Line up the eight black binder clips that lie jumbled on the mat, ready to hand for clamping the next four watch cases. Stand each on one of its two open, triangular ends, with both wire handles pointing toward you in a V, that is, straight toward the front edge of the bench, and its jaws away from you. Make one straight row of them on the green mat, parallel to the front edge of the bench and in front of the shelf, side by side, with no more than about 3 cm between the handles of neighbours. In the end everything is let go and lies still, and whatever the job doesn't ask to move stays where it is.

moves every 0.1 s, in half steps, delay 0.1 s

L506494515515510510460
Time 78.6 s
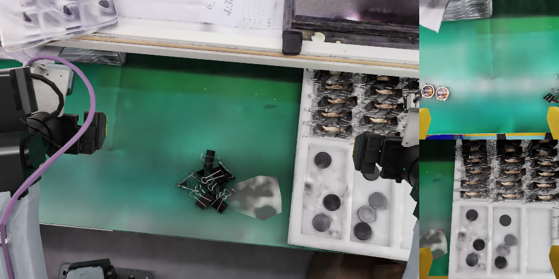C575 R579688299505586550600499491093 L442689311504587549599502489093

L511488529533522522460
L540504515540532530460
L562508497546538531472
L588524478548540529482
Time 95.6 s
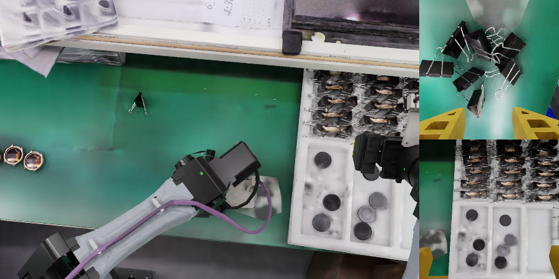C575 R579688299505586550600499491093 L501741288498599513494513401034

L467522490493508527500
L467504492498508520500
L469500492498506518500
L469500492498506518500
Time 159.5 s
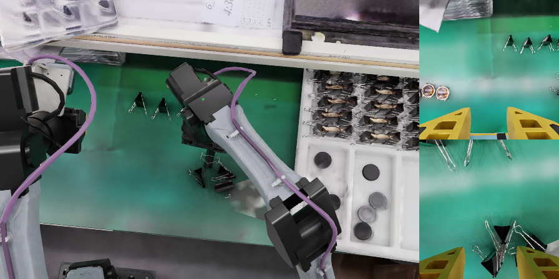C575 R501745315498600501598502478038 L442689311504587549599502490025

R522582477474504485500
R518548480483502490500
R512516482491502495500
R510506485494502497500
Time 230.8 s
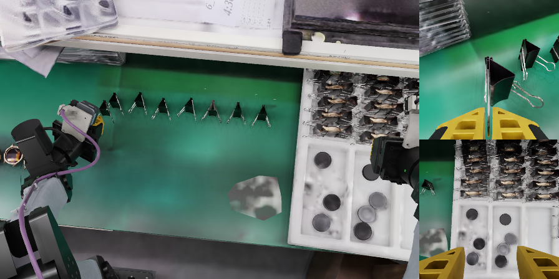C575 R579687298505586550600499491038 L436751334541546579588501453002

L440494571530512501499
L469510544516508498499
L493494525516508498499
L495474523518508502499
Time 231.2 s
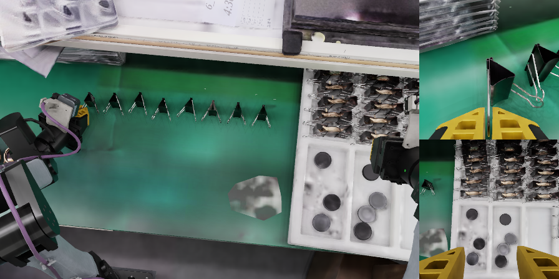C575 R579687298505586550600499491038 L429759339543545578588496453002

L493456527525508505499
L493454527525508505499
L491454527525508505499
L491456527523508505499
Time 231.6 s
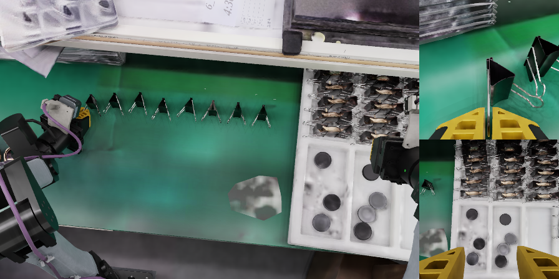C575 R579687298505586550600499491038 L430759339544545578588496453002

L491456527523506505499
L491456527523506505499
L491458527523506505499
L491458527523506505499
L491458527523506505499
L491458525523506505499
L491458525523506505499
L493462523521506506499
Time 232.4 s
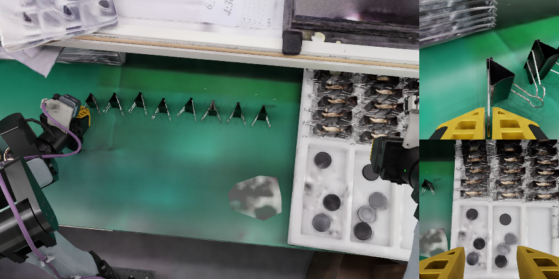C575 R579687298505586550600499491038 L430758340544543579588498452002

L492466521519506504499
L492466521517504504499
L492468519517504504499
L492470519517504504499
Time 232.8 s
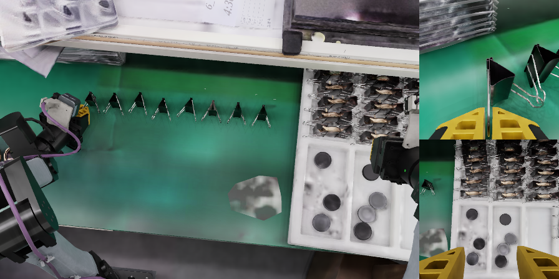C575 R579687298505586550600499491038 L430758341544542579588498452002

L492470519517504504499
L492470519517504504499
L492470519517504504499
L492470517517504504499
L494474515513504505499
L495482509508502503499
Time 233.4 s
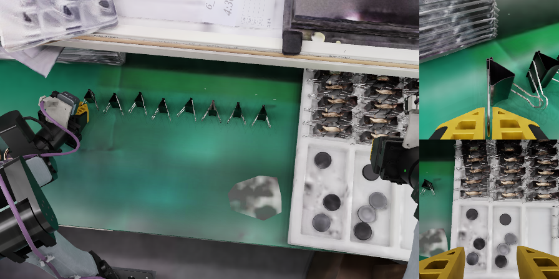C575 R579687298505586550600499491038 L429755342545539580587501451002

L497488506506502501499
L498490504506502501499
L496490504506502501499
L496490504
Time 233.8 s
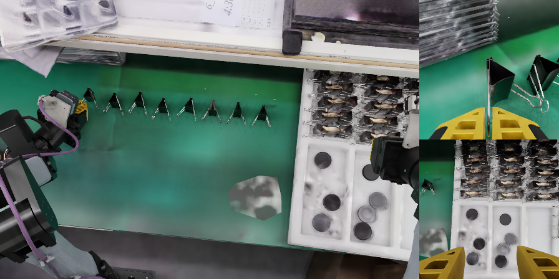C575 R579687298505586550600499491038 L429755342545539580587501450002

L496492504
L496492504
L496492504
L496498500502498502499
L494502497500498500499
L494504497
L496508496498498498499
L498512496
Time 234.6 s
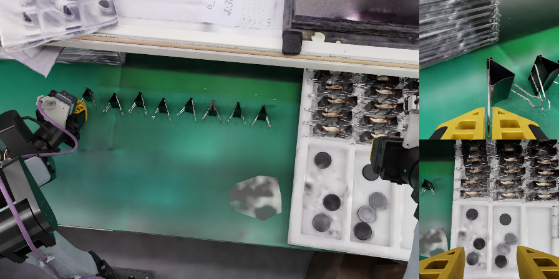C575 R579687298505586550600499491038 L428755342545539581587501451002

L500514498496498498499
L498514498
L498512498496500498499
L498514500
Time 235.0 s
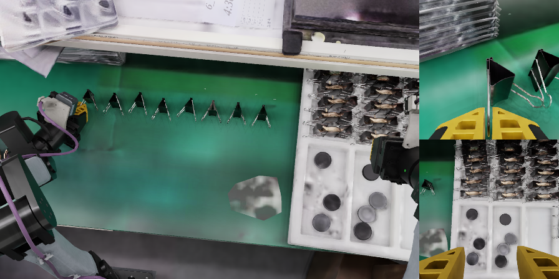C575 R579687298505586550600499491038 L429757342545540580587499451002

L498514500496498498499
L498516500
L496518500496498498499
L496518502496500498499
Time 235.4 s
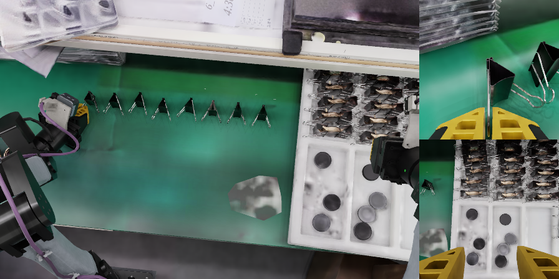C575 R579687298505586550600499491038 L429760341546541579587497451002

L496512502
L500500500500500500499
L500500500
hold
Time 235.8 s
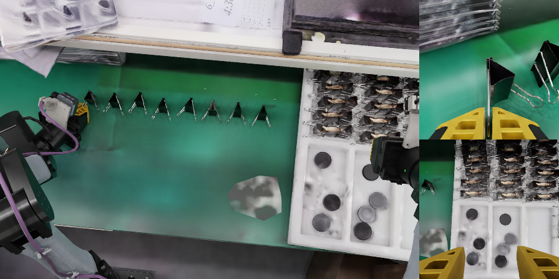C575 R579687298505586550600499491038 L429760342547540579587497450002

hold
L500498498500500500525
L498496496500500500525
L495486491502496502517
L490474485504496504500
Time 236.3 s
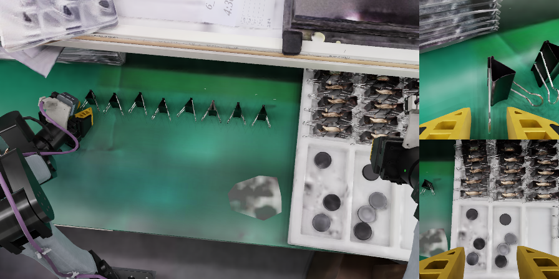C575 R579687298505586550600499491038 L428760342546540579587497450025

L485456476509492505500
L482438468513490509500
L492444449487484506500
L503458435460478503500
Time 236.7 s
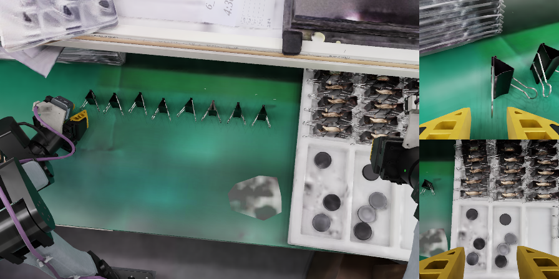C575 R579687298505586550600499491038 L426754338542539582589500454025

L519442419438470503500
L529432404424464503500
L537406401420462507500
L541390399421460511500
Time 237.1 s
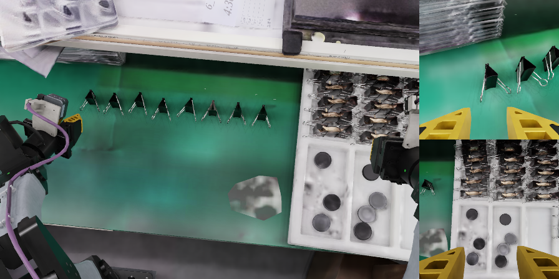C575 R579687298505586550600499491038 L428736330529557577594497467025

L539390389419460511500
L538396379419458511500
L534398377423460513500
L532394377429462516500
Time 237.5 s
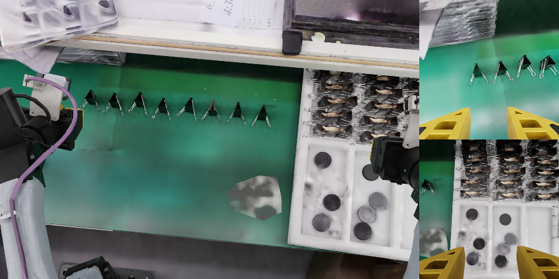C575 R579687298505586550600499491038 L435711322515577562598497481025

L533384404453474513500
L534380430473486511500
L518434446481490508500
L505480455483490506500
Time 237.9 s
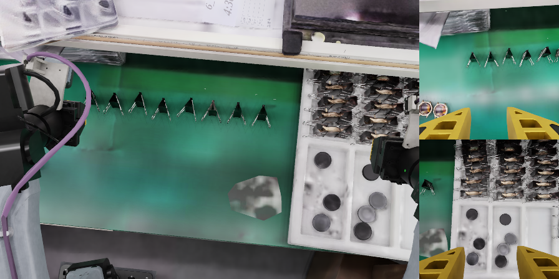C575 R579687298505586550600499491038 L442686316508582557599501485025

L493518460480490504500
L493518471485492506500
L494510481491494505500
L494508485493494505500
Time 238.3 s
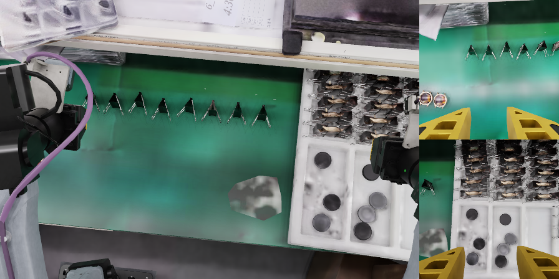C575 R579687298505586550600499491038 L442688313507585552599500487025

L494506487493494505500
L494506487495496505500
L494504487495496505500
L494502487497496506500
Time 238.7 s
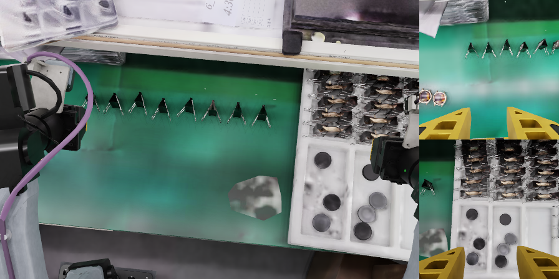C575 R579687298505586550600499491038 L442688313507586551599499488025

L494502487497496506500
L494502487497496506500
L494502487497496506500
L494502487497496506500
L497502488496496504500
L499500488
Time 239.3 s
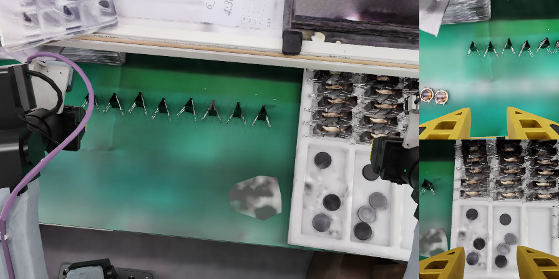C575 R579687298505586550600499491038 L442689312505587550599501489025

L499500492
L499498492
L501498494
L501498494
